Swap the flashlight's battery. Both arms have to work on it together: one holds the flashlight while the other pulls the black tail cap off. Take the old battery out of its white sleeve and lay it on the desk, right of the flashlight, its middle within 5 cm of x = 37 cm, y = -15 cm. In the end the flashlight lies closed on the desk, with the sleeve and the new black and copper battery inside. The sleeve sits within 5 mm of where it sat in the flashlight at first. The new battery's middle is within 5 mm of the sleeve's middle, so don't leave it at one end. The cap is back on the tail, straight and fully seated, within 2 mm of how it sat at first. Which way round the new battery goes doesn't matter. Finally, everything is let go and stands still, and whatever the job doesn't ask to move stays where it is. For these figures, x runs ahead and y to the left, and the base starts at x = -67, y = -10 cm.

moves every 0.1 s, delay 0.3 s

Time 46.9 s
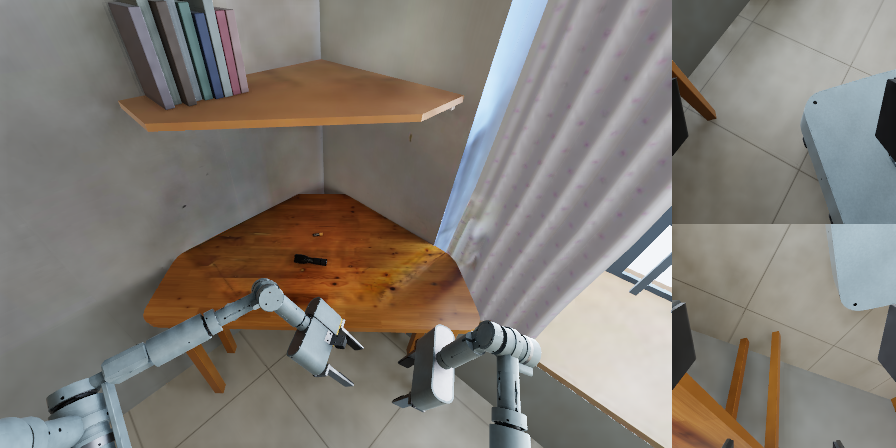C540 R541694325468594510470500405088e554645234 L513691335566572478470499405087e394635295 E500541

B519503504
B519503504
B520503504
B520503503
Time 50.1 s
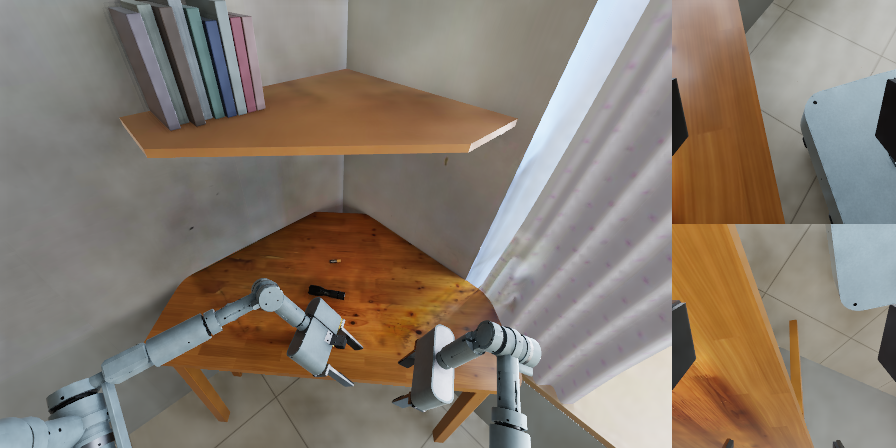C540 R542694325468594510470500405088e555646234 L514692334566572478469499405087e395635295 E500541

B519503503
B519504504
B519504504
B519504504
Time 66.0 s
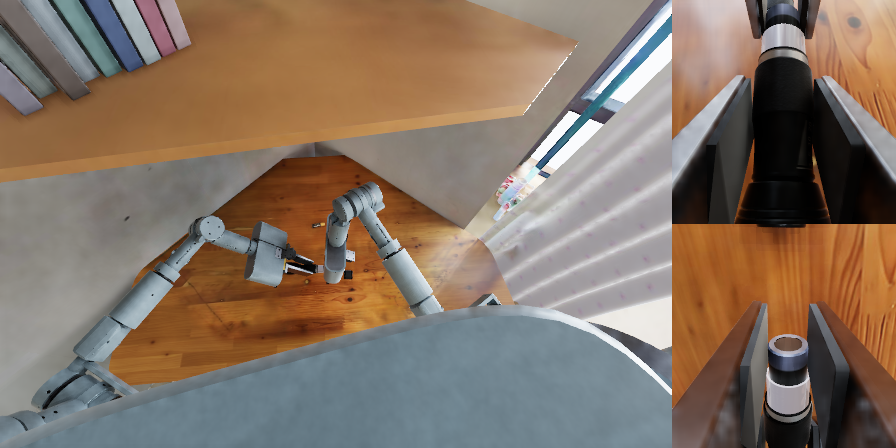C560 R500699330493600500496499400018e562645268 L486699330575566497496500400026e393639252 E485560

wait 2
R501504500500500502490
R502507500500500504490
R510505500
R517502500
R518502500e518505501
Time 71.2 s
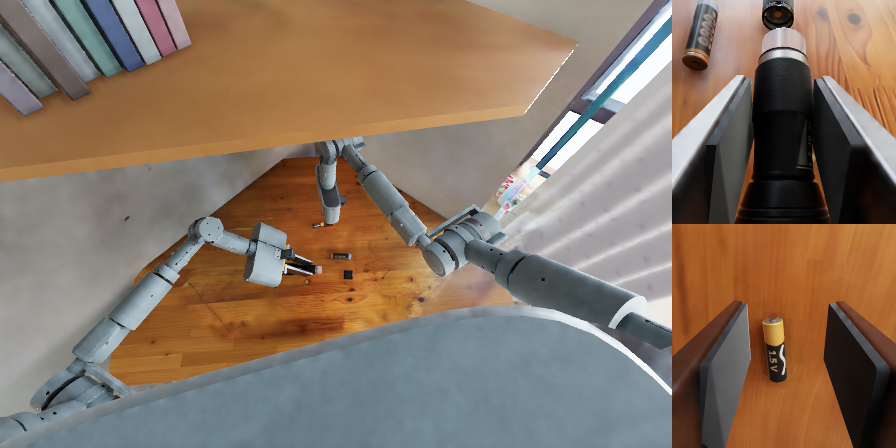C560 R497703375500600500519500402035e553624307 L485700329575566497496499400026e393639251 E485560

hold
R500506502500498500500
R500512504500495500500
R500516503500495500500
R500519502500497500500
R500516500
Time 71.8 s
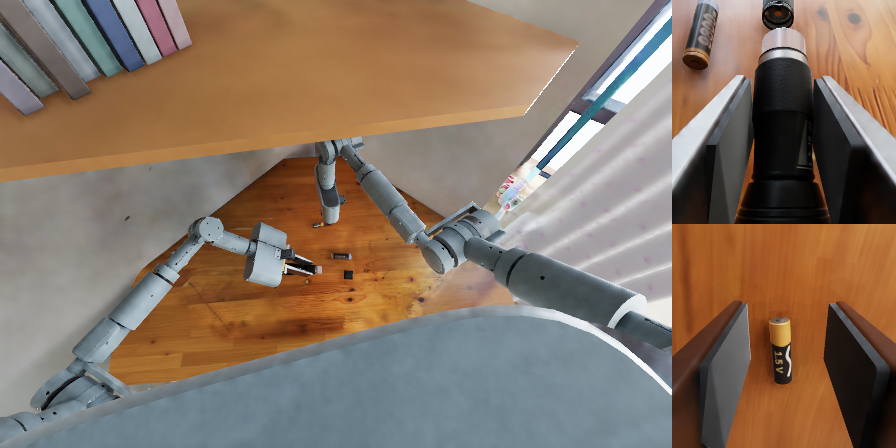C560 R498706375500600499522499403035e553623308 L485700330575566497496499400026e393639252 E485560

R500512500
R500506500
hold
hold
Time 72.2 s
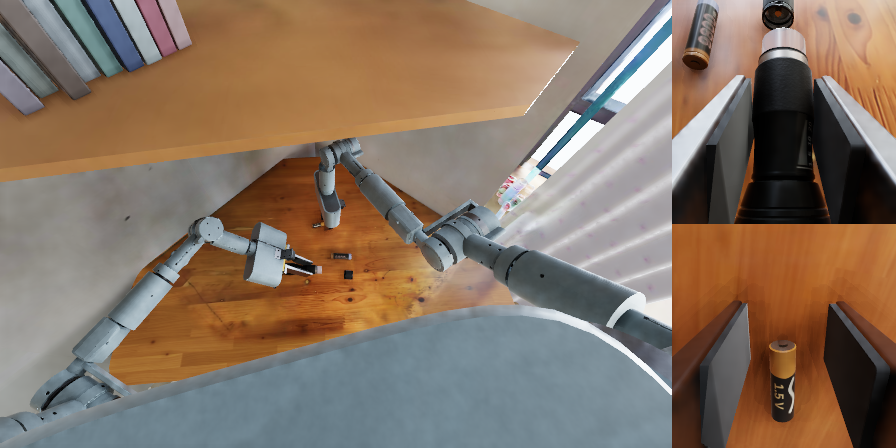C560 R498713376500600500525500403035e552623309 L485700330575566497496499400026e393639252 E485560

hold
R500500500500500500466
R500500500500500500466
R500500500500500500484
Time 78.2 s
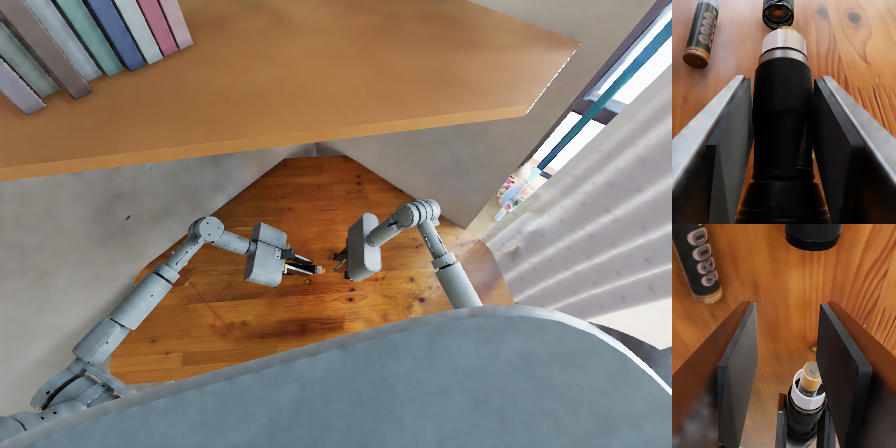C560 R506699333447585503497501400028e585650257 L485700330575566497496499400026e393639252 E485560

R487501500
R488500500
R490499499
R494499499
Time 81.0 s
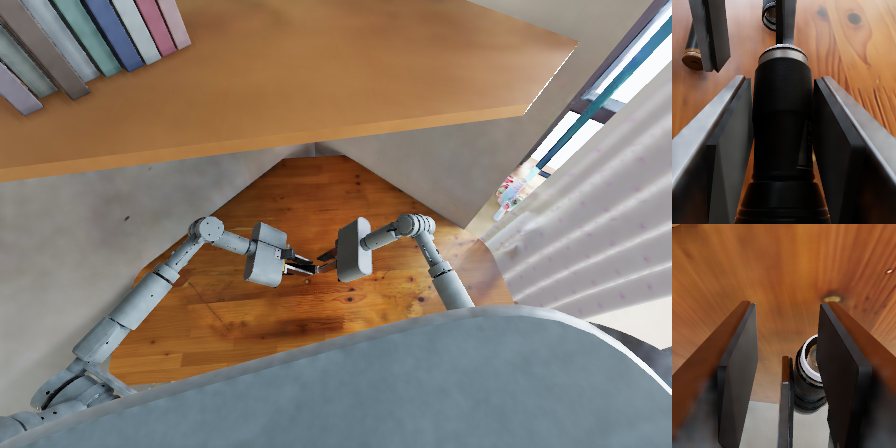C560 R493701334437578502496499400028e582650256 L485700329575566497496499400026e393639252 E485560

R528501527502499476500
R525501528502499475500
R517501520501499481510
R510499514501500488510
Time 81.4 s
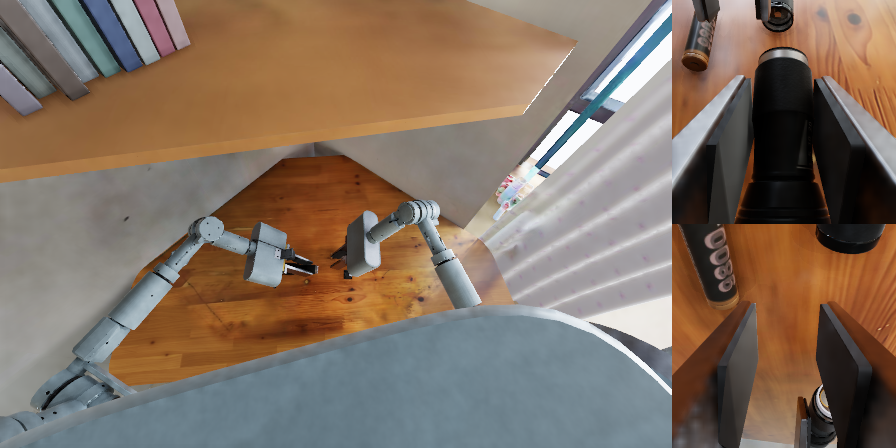C560 R507703339460591501496499400028e583649264 L485700329575566497496499400026e393639252 E485560

R504500506500500495500
hold
hold
hold
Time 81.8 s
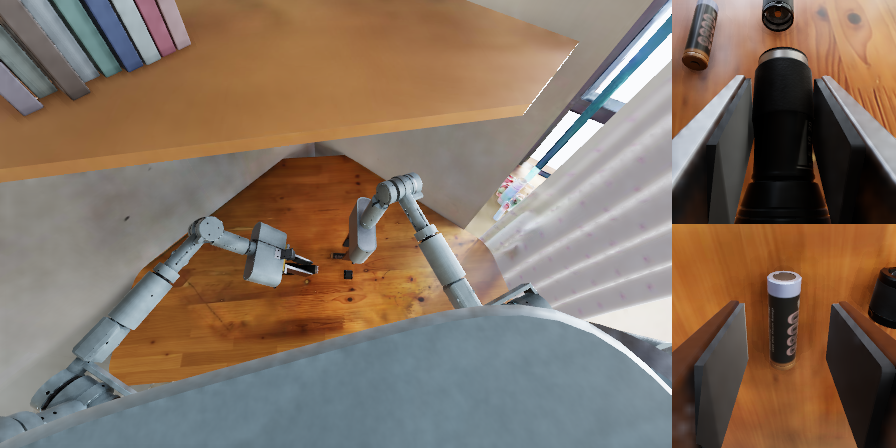C560 R513703345480598501497500400037e580647275 L485700329575566497496499400026e393639252 E485560

hold
R501510500
R500519500500501500500
R500521499
R501520499
R501511499
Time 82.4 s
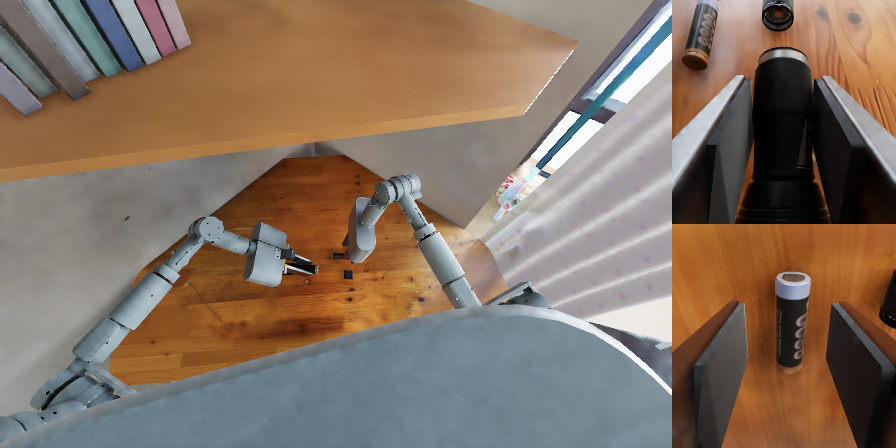C560 R513708346479598501496500400037e580647275 L485700329575566497496499400026e393639252 E485560

R500502499
hold
hold
R500500500500500500463
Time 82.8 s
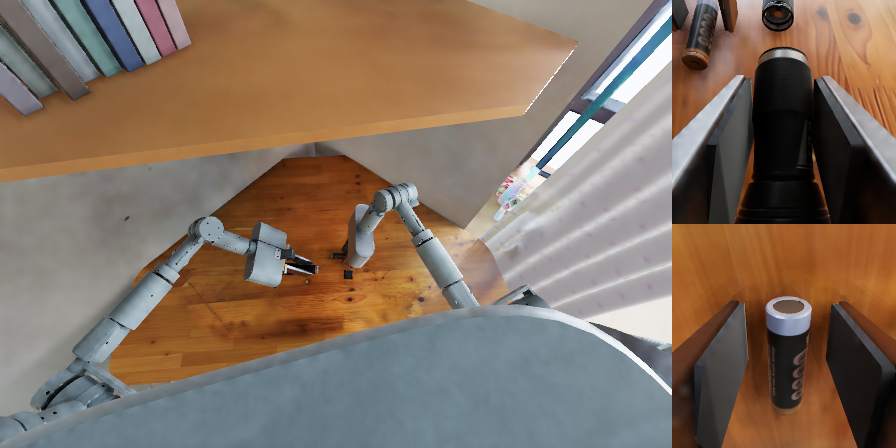C560 R513712345479598501496500400037e580647274 L485700329575566497496499400026e393639252 E485560

R500500500500500500463
R500500500500500500481
R500500500500500500484
R500492500500500500484
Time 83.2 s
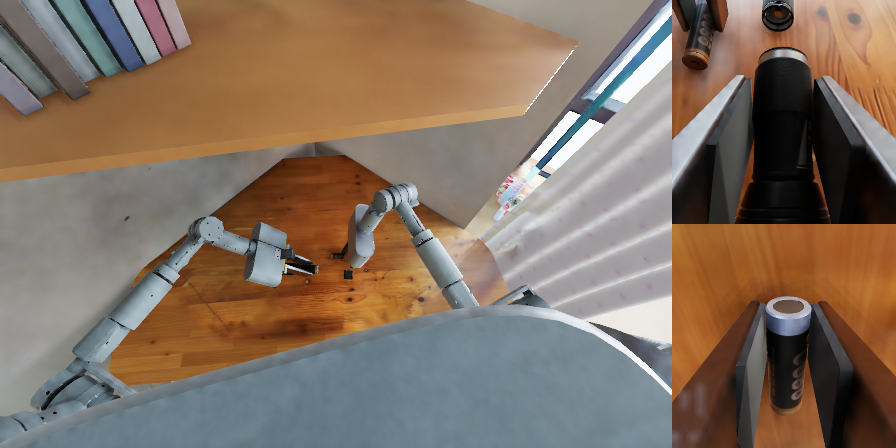C560 R513712345479598501496500400018e580647274 L485700329575566497496499400026e393639252 E485560

R500485500500500500484
R500476494
R501469488500500502490
R501480474500500505490
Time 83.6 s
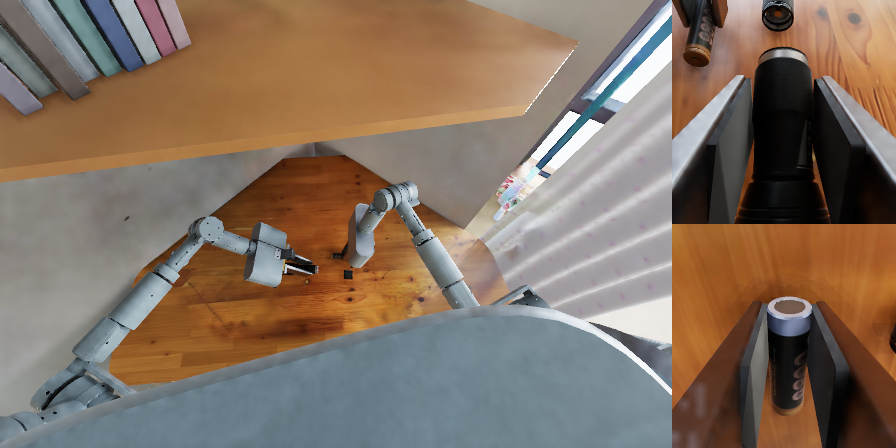C560 R513709345480598501496500400018e580647273 L485700329575566497496499400026e393639252 E485560

R503492460500500507490
R498498467500500505490
R492500480500501503490e497502478
R487499491e490500489
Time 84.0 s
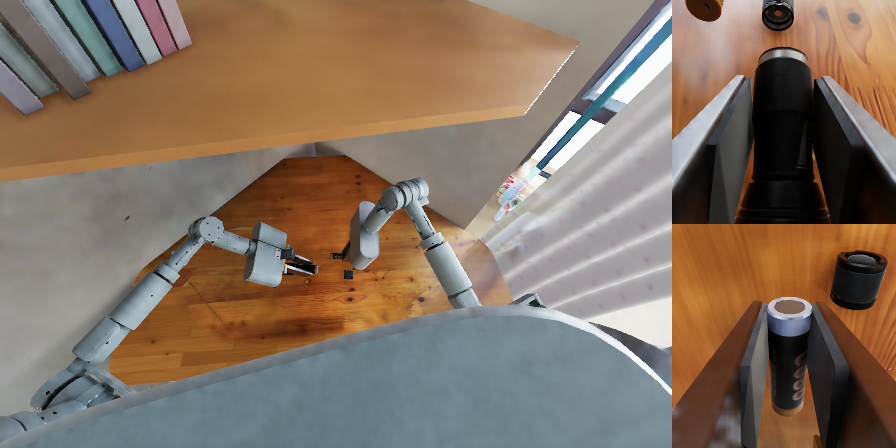C560 R513700332473596501497500400018e582649266 L485700329575566497496499400026e393639252 E485560

R486500497
R488500500
R491500500
R496500500
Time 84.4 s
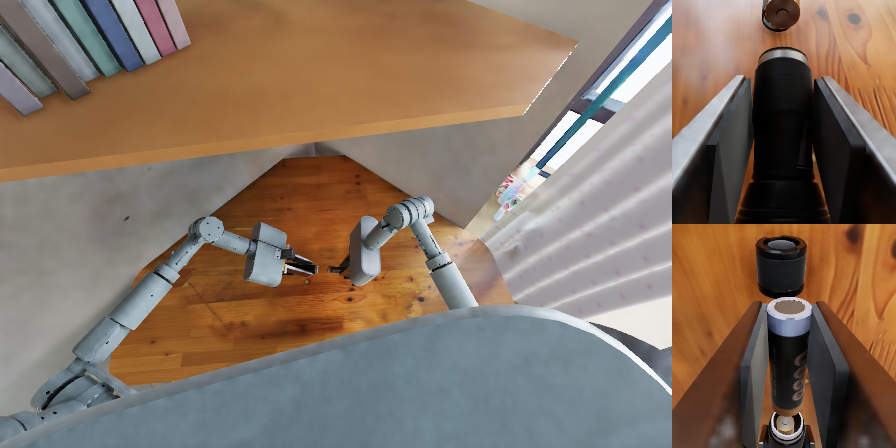C560 R509700329471596501496500400018e581649260 L485700329575566497496499400026e393639252 E485560

hold
hold
hold
R494501499
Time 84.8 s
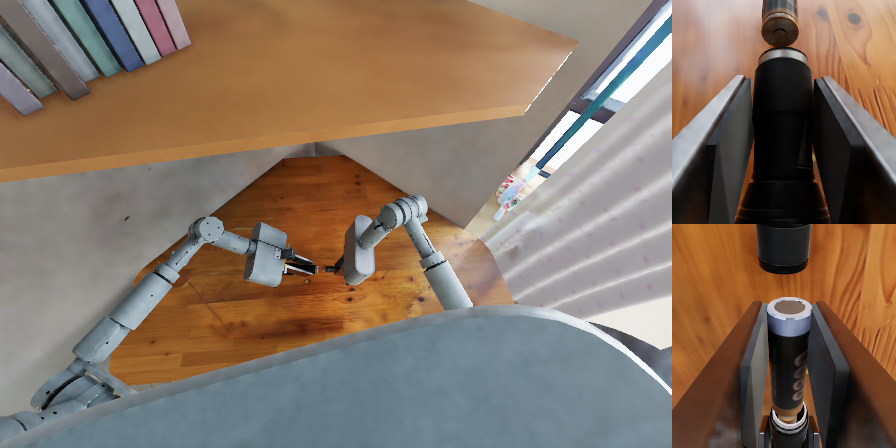C560 R507700329470596501496500400018e579649260 L485700329575566497496499400026e393639252 E485560

R489503498
R493502499
hold
hold
hold
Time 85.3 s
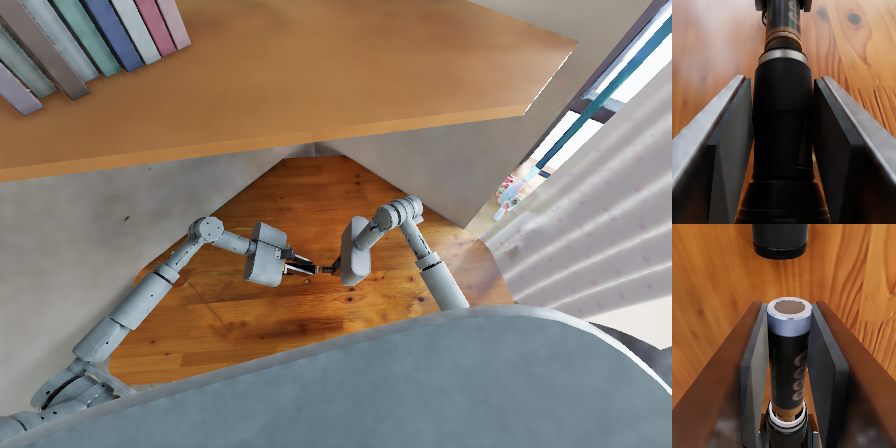C560 R504701329470596501496500400018e578649261 L485700329575566497496499400026e393639252 E485560

R497499501
R493499501500499500490
R491500500
R490500500
R490500500
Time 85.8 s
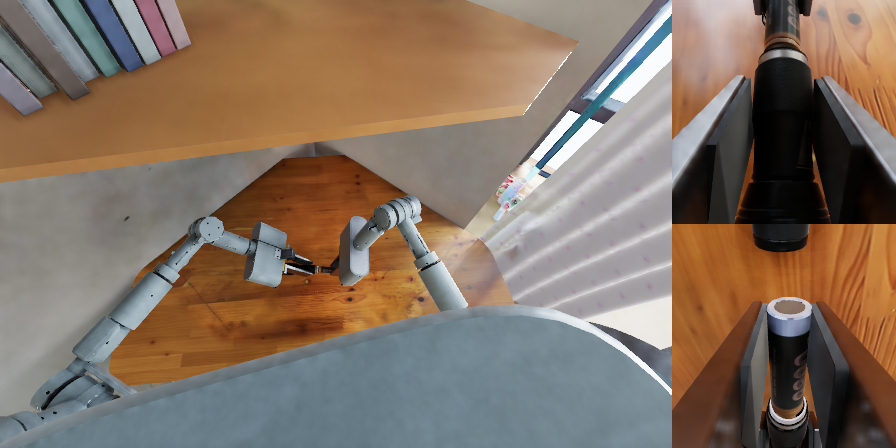C560 R503701329470596501496500400018e577649261 L485700329575566497496499400026e393639252 E485560

R491500500
R495500500
hold
R506500500
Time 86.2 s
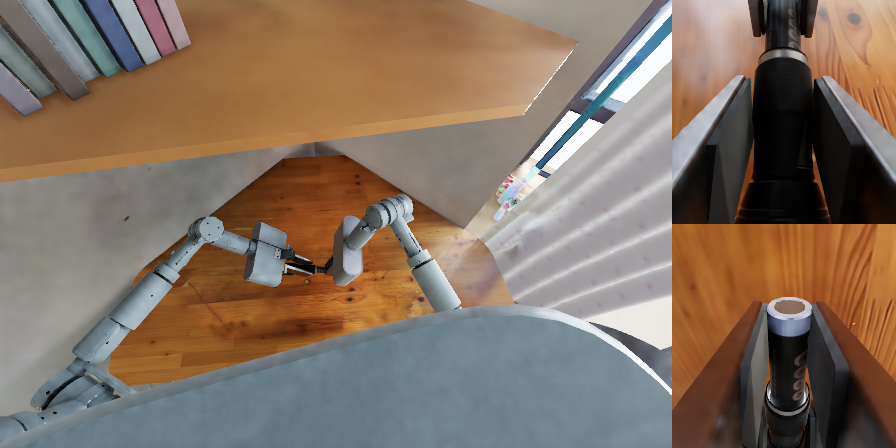C560 R499701329471596501496500400018e575648262 L485700329575566497496499400026e393639252 E485560

R511500500
R515500500
R518501500
R516501500
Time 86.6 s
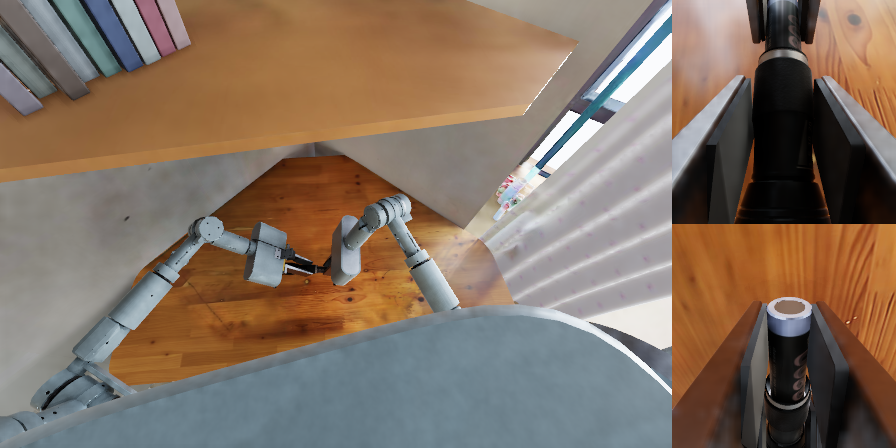C560 R501700329470595501496500400018e576649262 L486699330575566497496499400026e393639252 E485560

R514501500
R507501500
R502500500
hold
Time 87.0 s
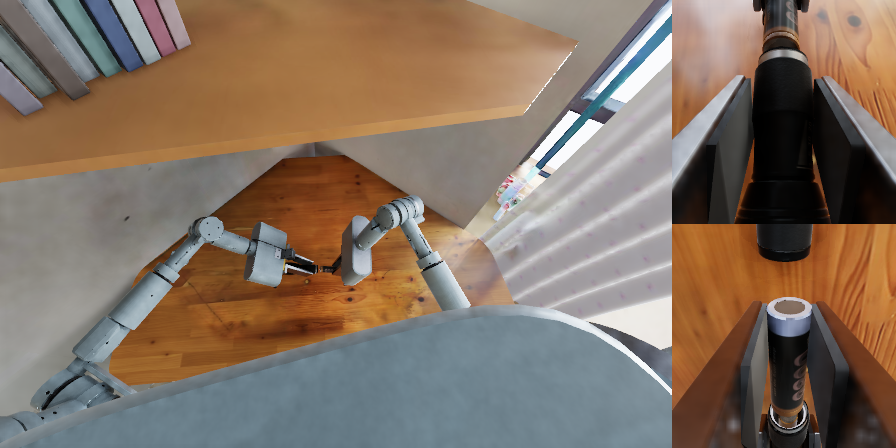C560 R507701329470595501496500400018e579649261 L486699330575566497496499400026e393639252 E485560

hold
R495500500
R491499500
R494499500
R498499500
hold
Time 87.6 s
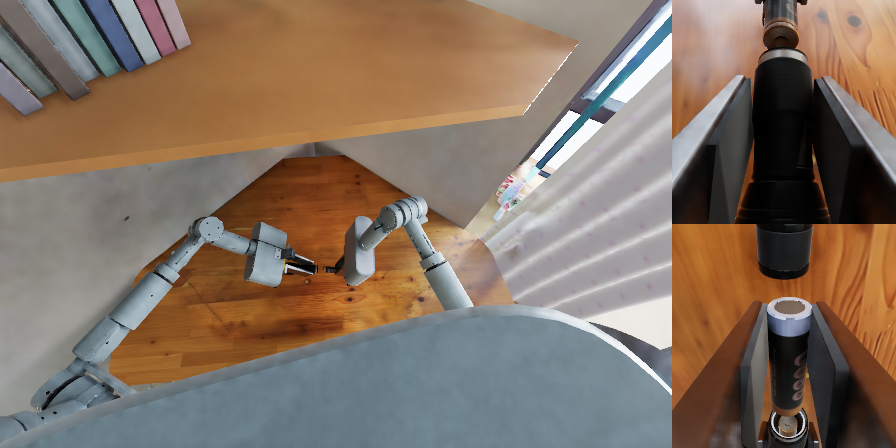C560 R506701329470596501496500400018e580649260 L486699330575566497496499400026e393639252 E485560

hold
R496500500
R492499500
R489499500
R488499500
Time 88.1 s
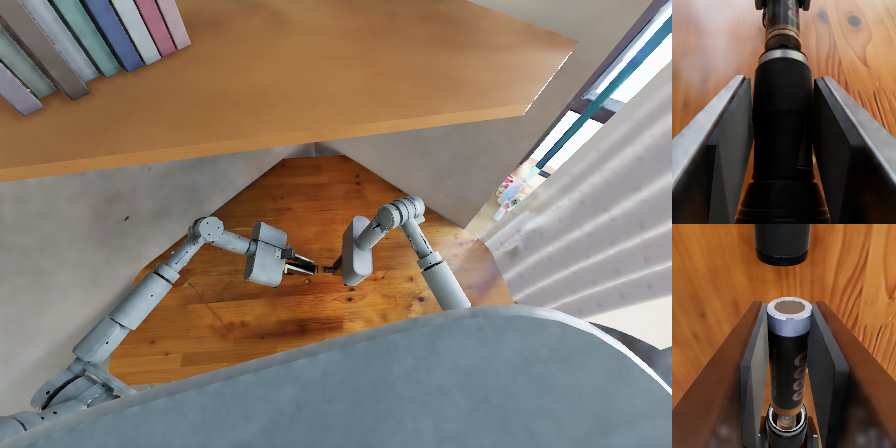C560 R505701329471596501496500400018e578649261 L486699330575566497496499400026e393639252 E485560

R488500500
R488500500
R494499499
R499500500
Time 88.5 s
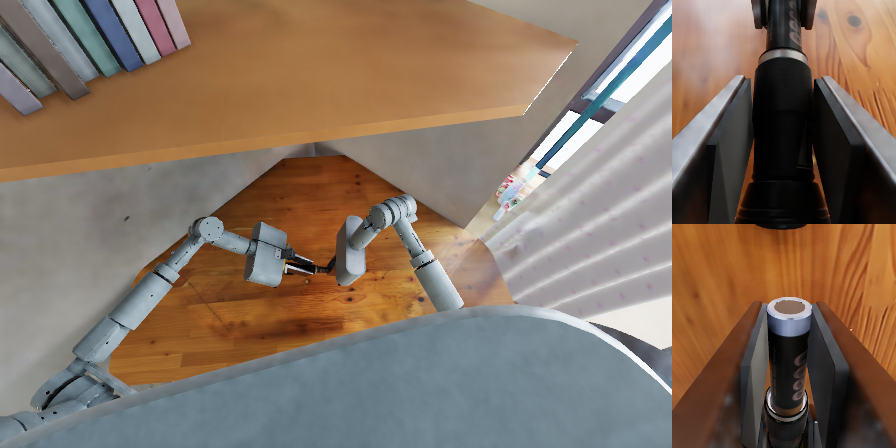C560 R500701329471596501496500400018e575648262 L486699330575566497496499400026e393639252 E485560

R506500500
R511499500
R515500500
R519501500
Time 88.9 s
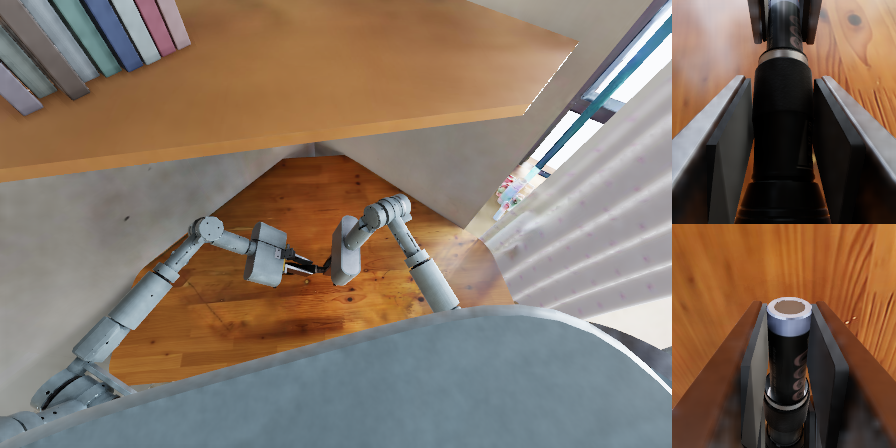C560 R499700329470595501496500400018e576649262 L486699330575565497496499400026e393639252 E485560

R517501500
R514501500
R508501500
hold
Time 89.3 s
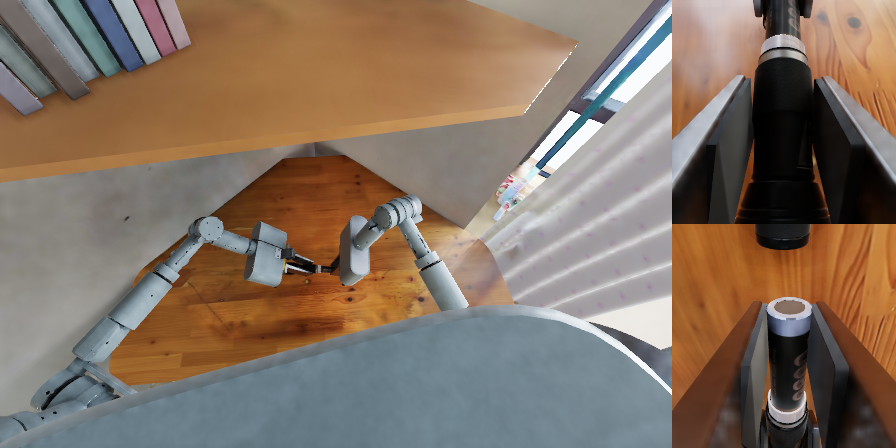C560 R506700329470595501496500400018e579649261 L486699330576565497496499400026e393639252 E485560

hold
hold
L500498501500500504490
L500497500500500508490
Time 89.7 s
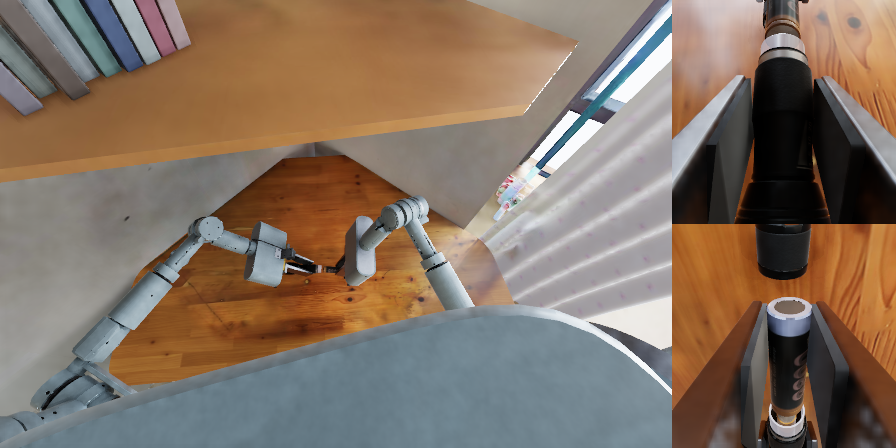C560 R508701329470595501496500400018e580649260 L486699330576565497496499400026e393639252 E485560

L501494500501500512490
L501493500501500514490
L502493501501501514490
L502493501500501514490
L502494501500500511490
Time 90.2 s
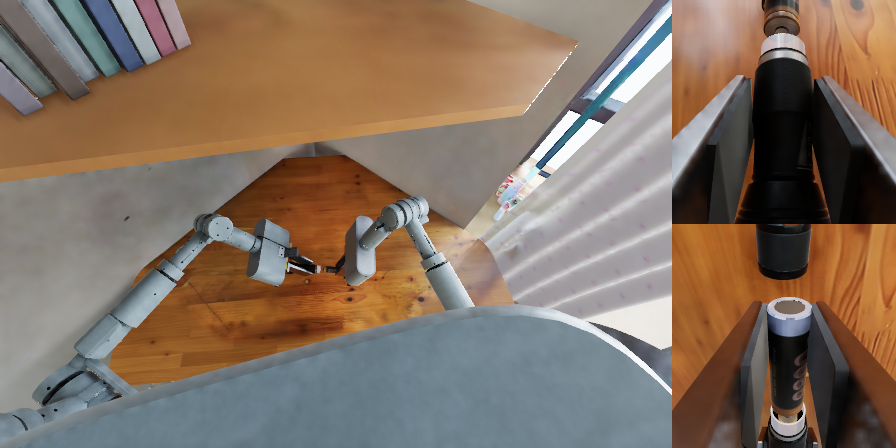C560 R508701329470595501496500400018e580649260 L485698329563578497497499400026e394638255 E485560

L502495501501500509490
L502496500501500508490
L502496501500500507490
L501497501500500507490
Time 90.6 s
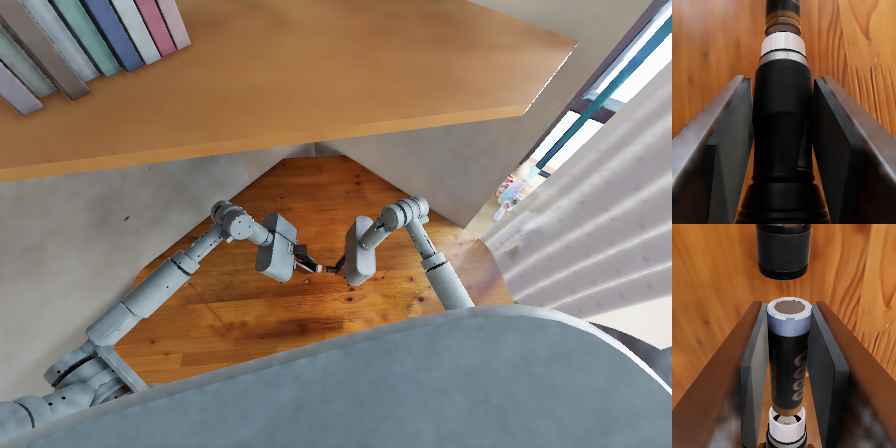C560 R508701329470595501496500400018e580649260 L486696330546589498497499400026e398635261 E485560

L502497501501500507490
L502498500500501503490
Le505501498
Le504503497
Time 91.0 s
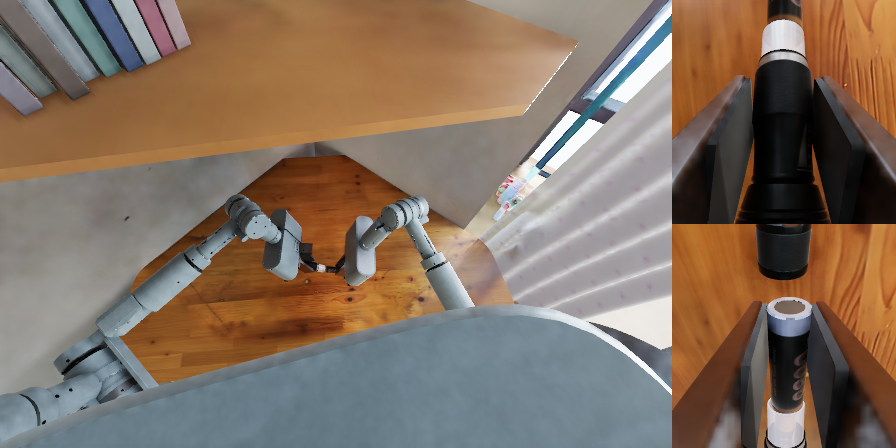C560 R508701329470595501496500400018e580649260 L486694330537593498496500400026e401633264 E485560

hold
hold
hold
L499502500500500498490
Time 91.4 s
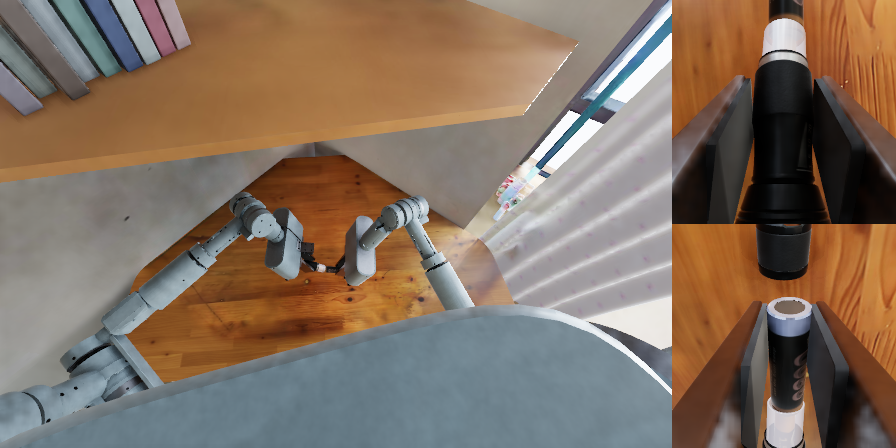C560 R508701329470595501496500400018e581649260 L486694330537593498496499400026e403633264 E485560

L499504500500500495490
L499505499500499491490
L498505499500499489490
L497505499500500489490
L497505500500500489490
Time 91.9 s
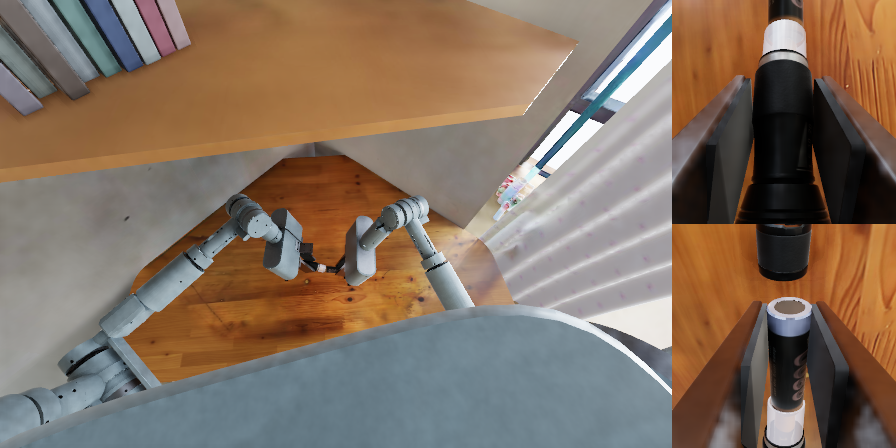C560 R508701329470595501496500400018e581649260 L486695330546589498496500400026e400635261 E485560

L498504500499499491490
L498503499499499493490
L499502499500500496490
hold
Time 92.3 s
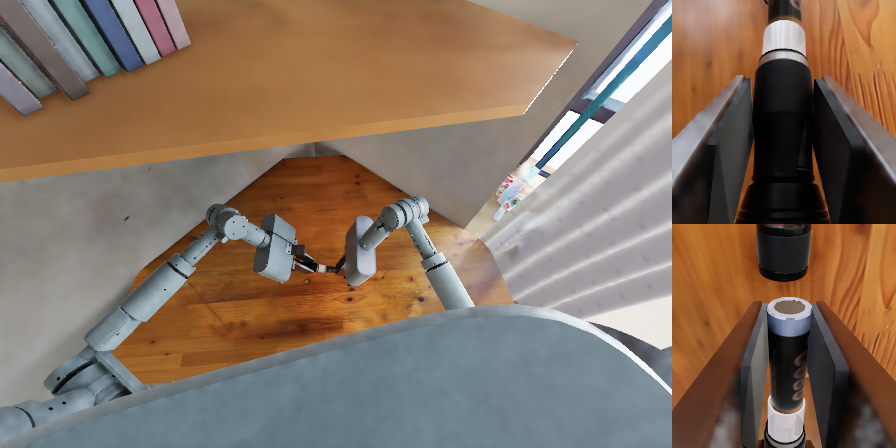C560 R508701329470595501496500400018e581649260 L486697330559580497496500400026e396637256 E485560

hold
hold
hold
R498500500 L500500500500500498490
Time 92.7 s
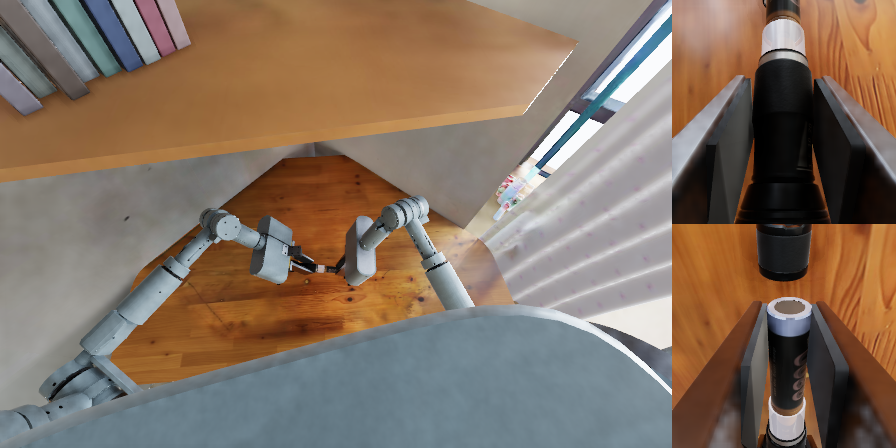C560 R508701329470595501496500400018e581649260 L486697330561579497496500400026e395638255 E485560

R497500500 L500501500500500495490
R496500500 L499502500500500494490
R495500500 L499502500499500493490
R495500500 L500502500499500492490
R495500500 L500503501500500491490
R495500500 L499503500500500492490
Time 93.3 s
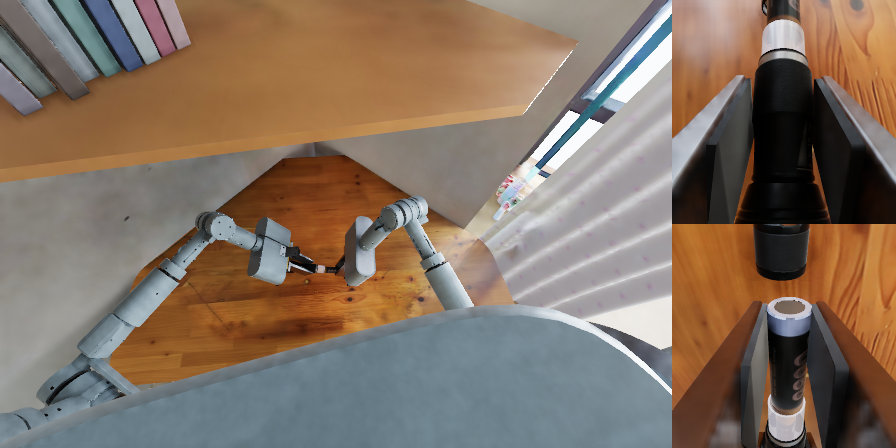C560 R507701329470596501496500400018e580649260 L485698330568573496496499400026e394639253 E485560

R495500501 L500502500500499493490
R495500501 L500501500500499495490
R496500500
R498500500
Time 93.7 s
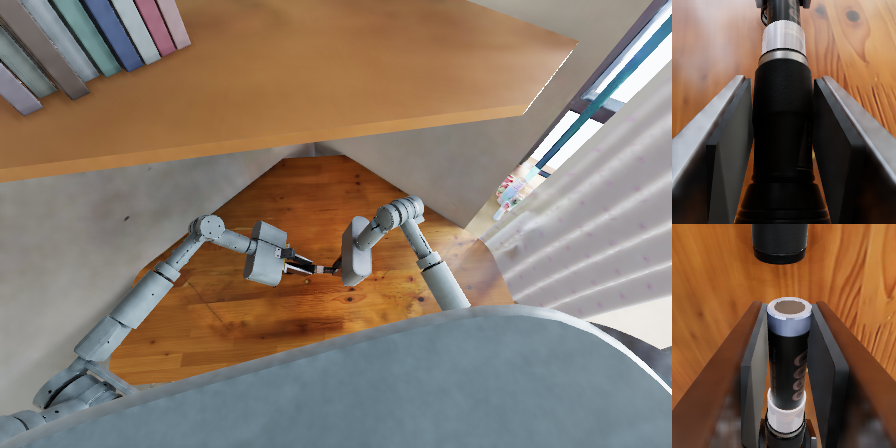C560 R505701329470596501497500400018e578649261 L485700330576565497496500400026e394639252 E485560

hold
hold
hold
R502500500 L501498501500500501490
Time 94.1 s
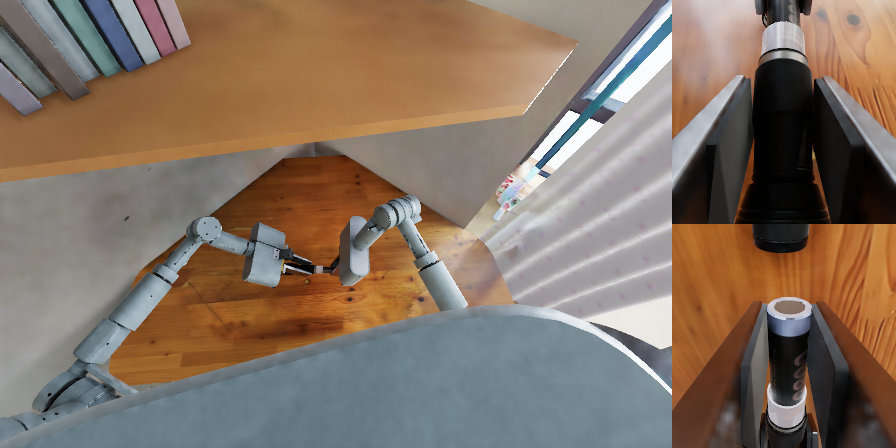C560 R504701329470596501497500400018e578649261 L485700329577564497496499400026e394640251 E485560

R504500500 L501497500500501502490
R505500500 L500497499500501505490
R506500500 L500496500500500507490
R506501500 L500495501500500509490
R505501500 L500495501500500511490
R503500500 L501495501501500511490
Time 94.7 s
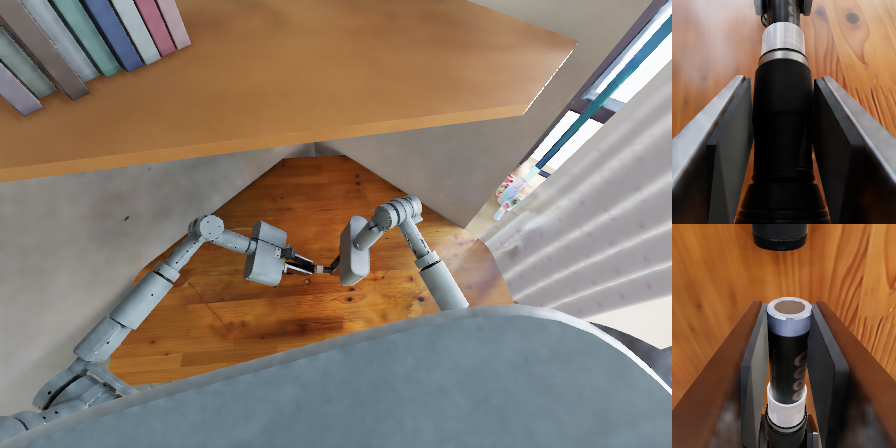C560 R505700329470595501496500400018e579649261 L485698329571571496496499400026e394639253 E485560

R502500500 L501496500501500510490
L501497500500500507490
L501497501500500504490
Le496497505
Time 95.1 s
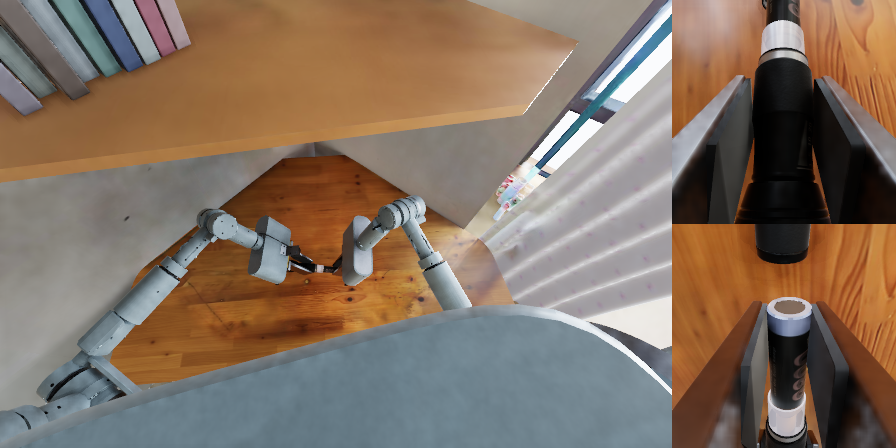C560 R506700329470595501497500400018e580649260 L485697330559581497496499400026e395637256 E485560

Le495498503
hold
hold
hold
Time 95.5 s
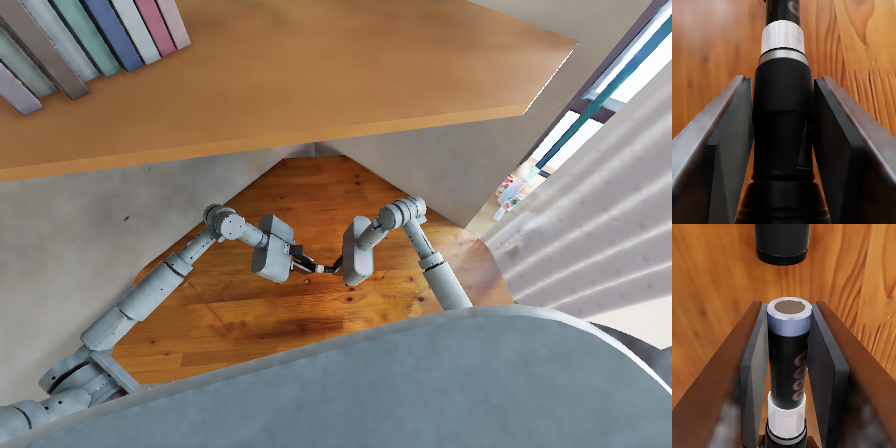C560 R506700329470595501497500400018e580649260 L485696329556583497496499400026e395636258 E485560

L500499500500500503490
R501500500 L500499500501500507490
L501498501501500508490
L501497500500500507490
L501497500500501507490
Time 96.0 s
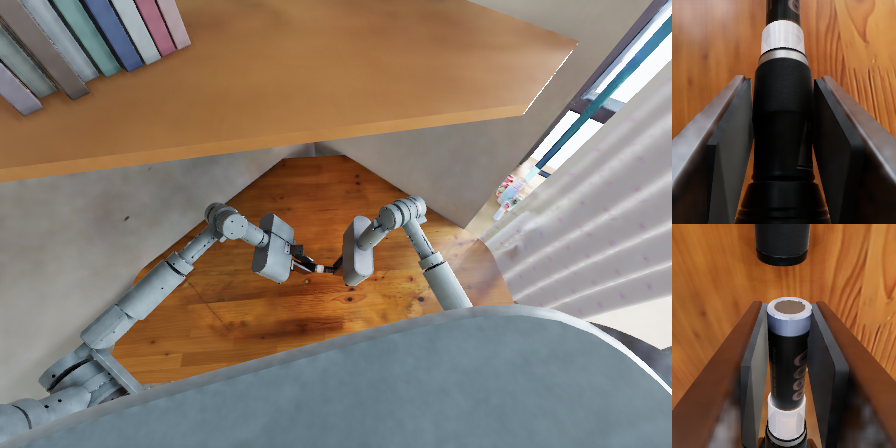C560 R506700329470595501497500400018e580649260 L485696329552585497496499400026e396636259 E485560

L501497501500501507490
L502497501500500506490
L502498501501500506490e513499503
L501499500501500503490e510501500
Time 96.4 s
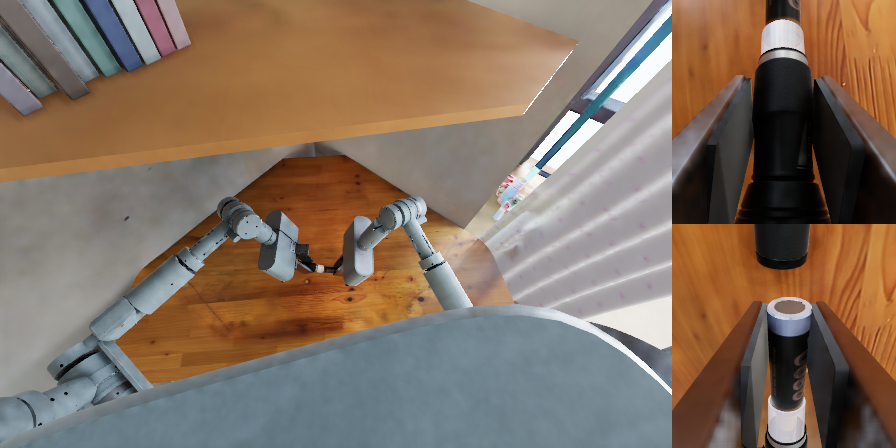C560 R506701329470595501497500400018e580649260 L485695329542591497496499400026e399634262 E485560

hold
hold
hold
hold
